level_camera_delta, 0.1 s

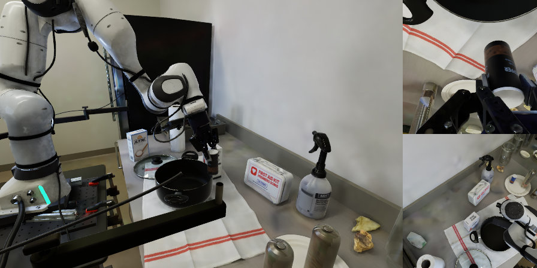R 38 341 658, 35 89 -30, 64 1 77, 39. Camera 564, 0 36 93, 100 0 0

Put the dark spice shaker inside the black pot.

R454518523503509503461
